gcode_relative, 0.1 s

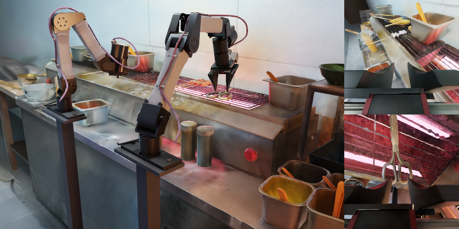R 452 -195 255, 29 4 -96, 33 -94 6, 47. L 333 382 257, 50 86 -7, 87 -50 -1, 40. Camera -578 -1022 575, 64 70 -32, 74 -68 0

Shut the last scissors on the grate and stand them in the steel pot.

T1 G91 G1 X-0.1 Y0.5 Z0.0 A0.0 B0.0 C0.1 S47.5
T2 G91 G1 X0.0 Y0.0 Z0.0 A0.0 B0.0 C0.0 S41.0
